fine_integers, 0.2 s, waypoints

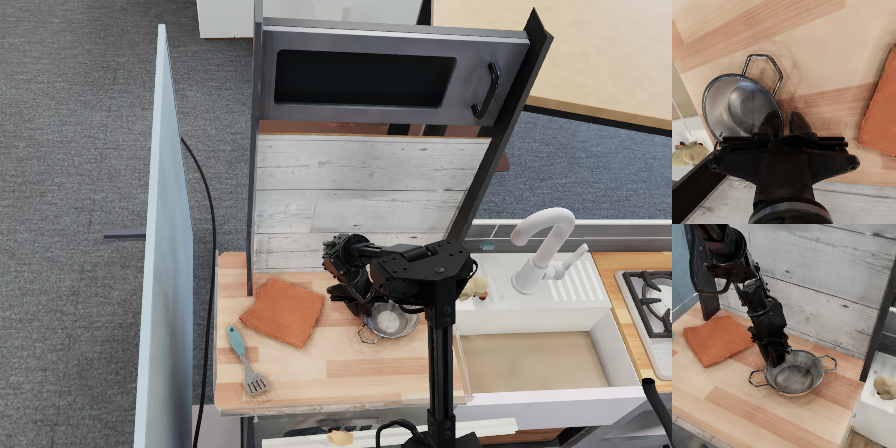R 289 32 20, -12 -37 -92, 29 87 -39, 13. Camera -196 252 913, 59 -17 -79, -11 -99 13
28854,3201,2007,-4807,-29844,6101,1286

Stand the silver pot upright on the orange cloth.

28751,3207,2130,-4904,-29811,6098,0
